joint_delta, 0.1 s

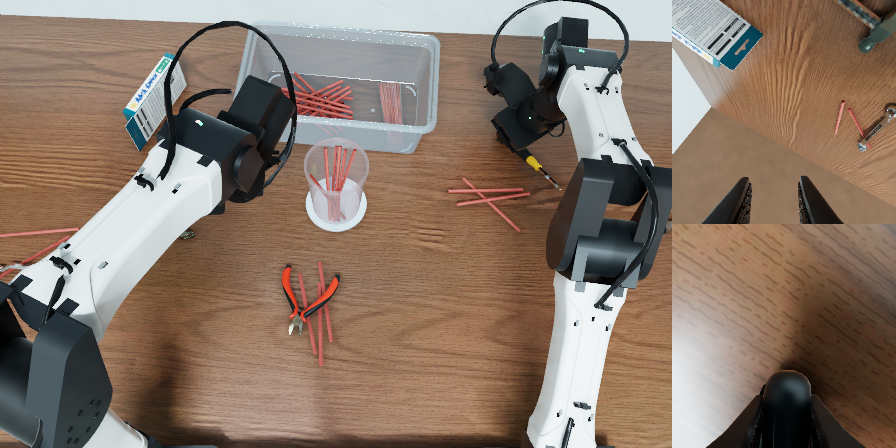R joints -5 148 129 -59 -10 -41, 546 -272 20, 22 15 -96, 59 -81 1, 22. L joints -26 99 80 -61 -46 61, 364 222 193, 40 61 -69, -87 0 -50, 23. Camera 1 -2 858, 40 1 -91, 4 -100 0

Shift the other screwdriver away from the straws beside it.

R497505509499479497519 L555459473506565363501
